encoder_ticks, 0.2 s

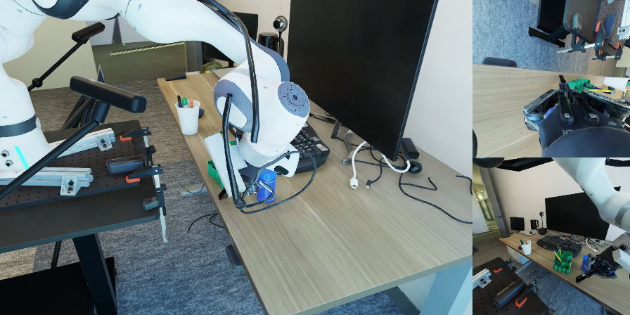R joints -28 54 -12 -74 26 97 -62, 530 -312 82, -19 50 -84, -18 83 53, 11. Camera 335 -1006 599, 24 82 -52, 96 -28 0
1725,2660,1909,1206,2338,3152,1345,11

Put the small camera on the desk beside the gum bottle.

1716,2669,1922,1212,2359,3180,1324,0
